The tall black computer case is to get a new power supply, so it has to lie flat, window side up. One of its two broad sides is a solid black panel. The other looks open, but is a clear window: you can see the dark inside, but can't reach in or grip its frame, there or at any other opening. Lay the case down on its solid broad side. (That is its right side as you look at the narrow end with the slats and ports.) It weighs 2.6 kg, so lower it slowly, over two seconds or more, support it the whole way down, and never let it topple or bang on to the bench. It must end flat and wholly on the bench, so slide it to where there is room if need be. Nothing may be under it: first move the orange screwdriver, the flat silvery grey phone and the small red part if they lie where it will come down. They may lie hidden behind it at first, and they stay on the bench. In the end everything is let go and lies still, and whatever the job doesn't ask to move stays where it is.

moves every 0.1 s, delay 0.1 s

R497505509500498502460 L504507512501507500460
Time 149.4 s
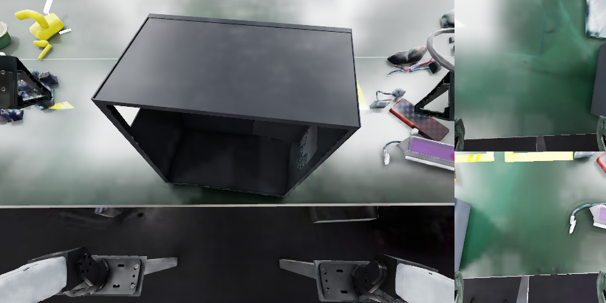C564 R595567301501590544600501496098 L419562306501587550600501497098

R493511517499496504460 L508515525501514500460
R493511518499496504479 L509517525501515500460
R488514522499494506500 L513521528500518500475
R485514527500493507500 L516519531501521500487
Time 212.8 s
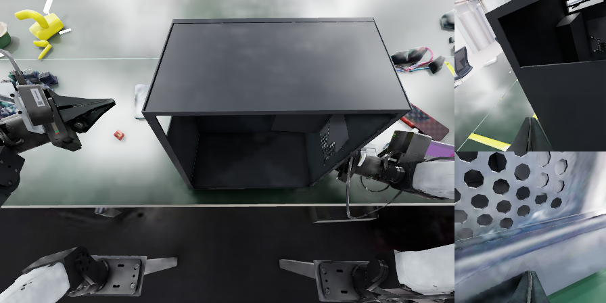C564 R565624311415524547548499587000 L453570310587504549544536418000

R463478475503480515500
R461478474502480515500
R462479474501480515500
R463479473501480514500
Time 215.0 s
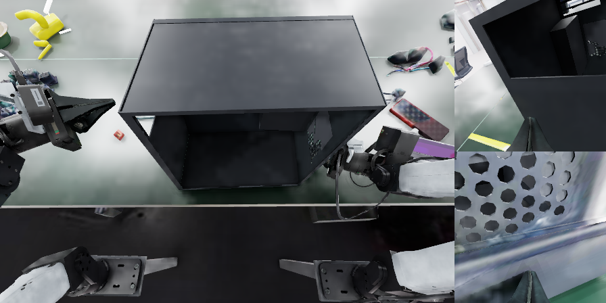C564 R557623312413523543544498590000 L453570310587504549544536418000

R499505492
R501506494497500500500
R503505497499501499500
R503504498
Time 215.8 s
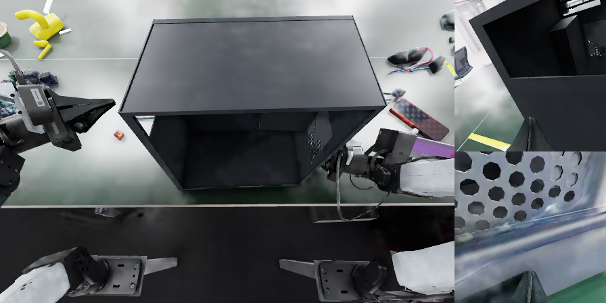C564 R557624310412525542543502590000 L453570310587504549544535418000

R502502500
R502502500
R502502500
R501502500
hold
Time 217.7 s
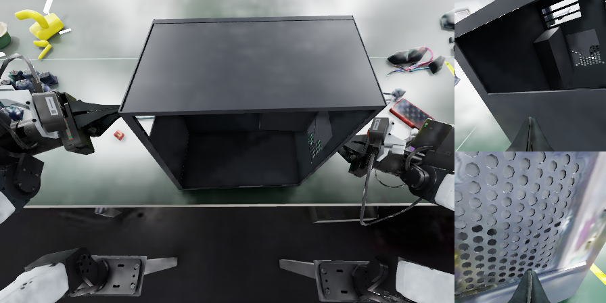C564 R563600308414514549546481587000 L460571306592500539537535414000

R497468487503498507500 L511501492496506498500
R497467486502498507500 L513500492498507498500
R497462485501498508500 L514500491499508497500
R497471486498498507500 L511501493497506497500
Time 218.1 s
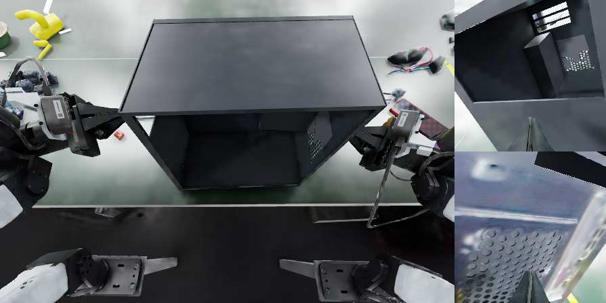C564 R563587306414504550546466582000 L463572305594499534532535412000

R494480489492498508500 L509503494494505497500
R493482492493499507500 L509501494496505498500
R492481493496499505500 L508500495497505499500
R491484494496499505500 L507500495498504499500
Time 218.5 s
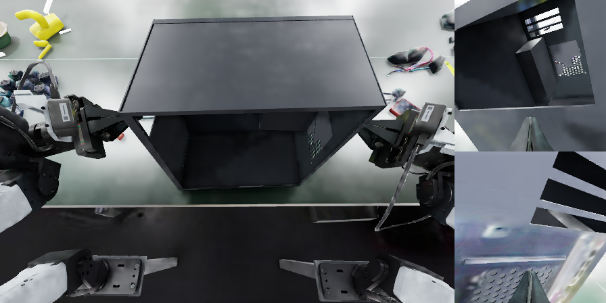C564 R562579304413499550547465581000 L466572303595498530529532410000

R492486495497499504500 L507499496499504499500
R492488496498499503500 L506499496499503499500
R493488497498500503500 L505500497498503499500
R493487498 L505500496499503499500
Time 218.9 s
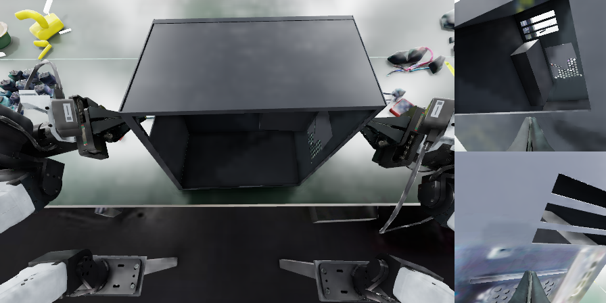C564 R561576303413498548546467582000 L467572302596497527527531409000

R493486499501501502500 L505500497499503499500
R494485499 L505500497499503499500
R495487500 L504500497
R496488500 L503500497
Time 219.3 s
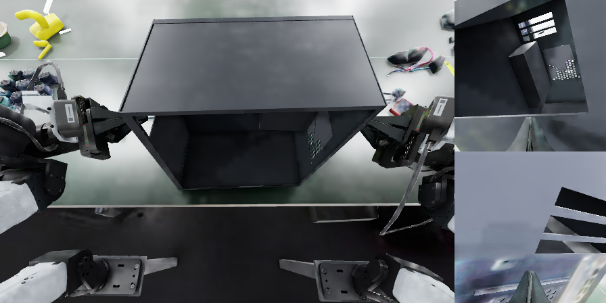C564 R560574302412497548546468582000 L468573302596496526526531408000

R496490501 L502499497
R497491501 L502499498
R497491501 L502499498
R497491501 L502500498
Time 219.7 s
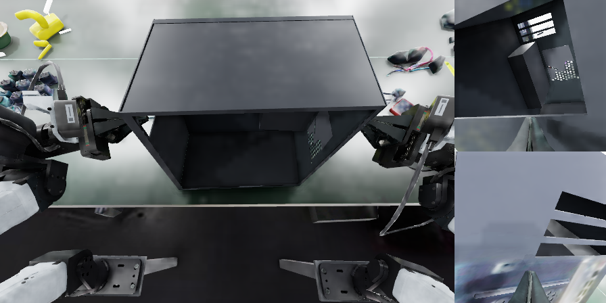C564 R560573302413497548547467582000 L468573302597496526526530408000

R498492501 L501499498
R499493502 L501499499
R500495501
R500498501
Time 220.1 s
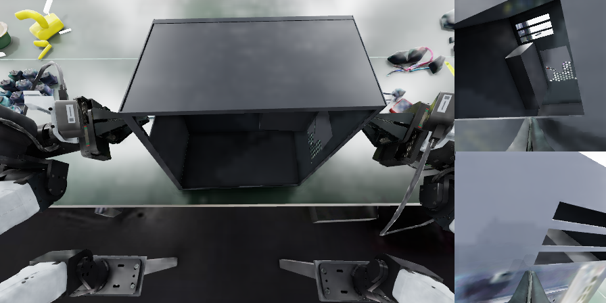C564 R559572302413496549548468582000 L469573301597496524524529408000

hold
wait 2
R495501499501497500500 L507496499502503500500
R490501499501495500500 L514493497503506500500
R487505494499491499500 L514495495502507500500
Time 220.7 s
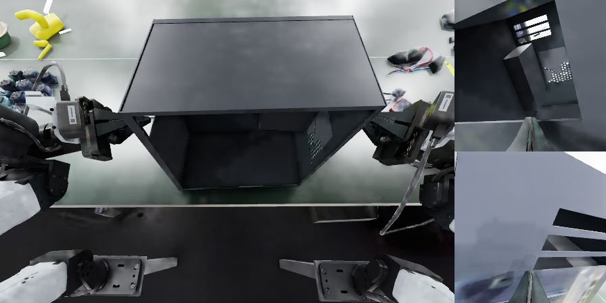C564 R558571302412495548546466582000 L470573301597496522522530407000

R486508488497489499500 L510497495501506501500
R485510482497486498500 L513506488495511501500
R481514476495482498500 L517514480490516502500
R479517473493480498500 L518521475486518502500
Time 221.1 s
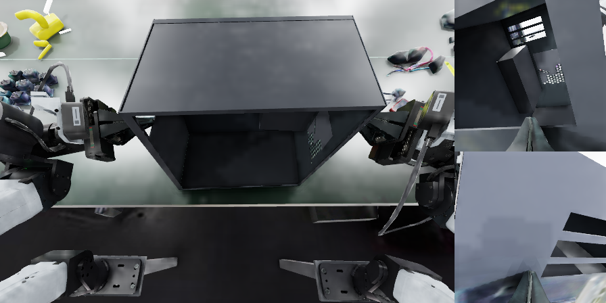C564 R556571302411496545544467583000 L471573300598496520520529407000

R477520470491477498500 L519525470485521502500
R477519469492477498500 L519526468486521502500
R476519468493477498500 L520528467485522502500
R476519468494477498500 L520530465484523502500
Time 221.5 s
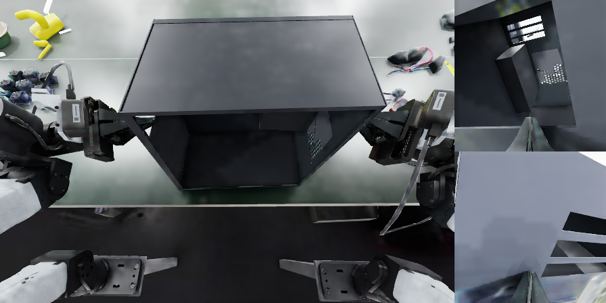C564 R556571302411496545544468584000 L471573300598497519519525405000

R476519468494477498500 L520531464484523502500
R476519467494476498500 L520533463484523501500
R475520467493476498500 L520533463485523501500
R475520467493476498500 L520534463485523501500
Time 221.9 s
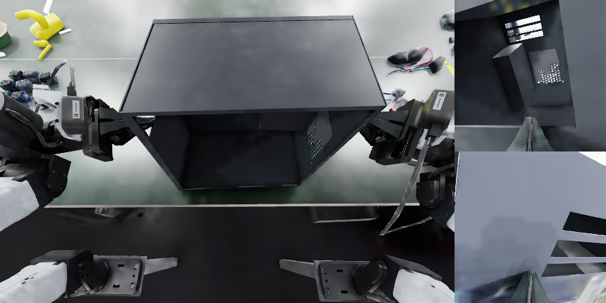C564 R556571302411496545544469584000 L471573300598498518518522404000

R476520467493477498500 L520534462484523501500
R476520467494477498500 L520534462484523501500
R476520467494477498500 L520534463485523501500
R478517471496480497500 L518525470491518501500
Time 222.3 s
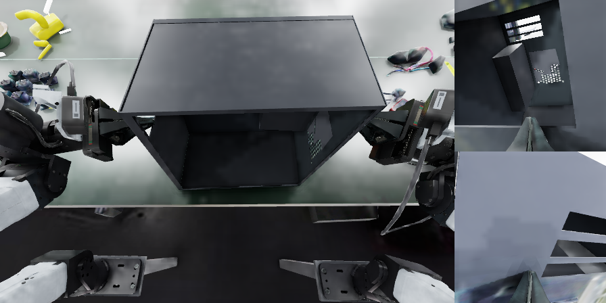C564 R556571302410496544543469585000 L471573300598498518518522404000

R481514475497483497500 L516517477497514501500
R481513475498483497500 L516516478497514501500
R484510479500486497500 L514512482500511501500
R486509483500489497500 L513508486502509500500
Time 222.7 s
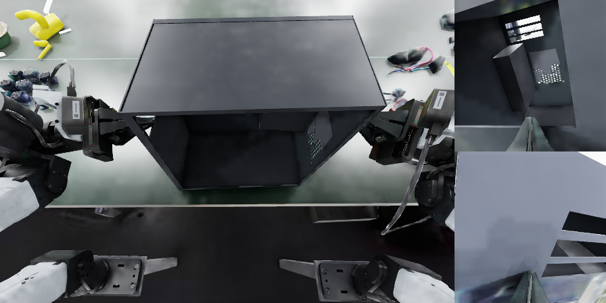C564 R556571302410496544543470585000 L471573300598498518518523404000

R488508485501490497500 L511504489504507500500
R489506487503492497500 L511503492501506500500
R490506488502492497500 L510503492500506501500
R491505489502493498500 L509500494501505500500
